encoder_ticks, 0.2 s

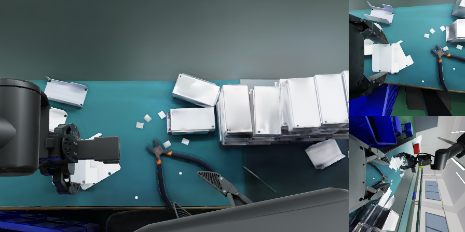R joints 31 -51 53 -123 -1 -13 -23, 167 3 117, 68 69 -25, 71 -70 0, 69. L joints -106 44 -150 -130 58 48 1, 252 247 14, 0 0 -100, -100 6 0, 98. Camera 148 35 836, 22 -2 -97, -11 -99 0
2403,1468,2650,648,2039,1895,1782,69,843,2547,346,572,2712,2596,2056,98

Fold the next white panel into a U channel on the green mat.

2403,1468,2650,648,2039,1895,1782,70,786,2566,344,531,2726,2614,2041,88
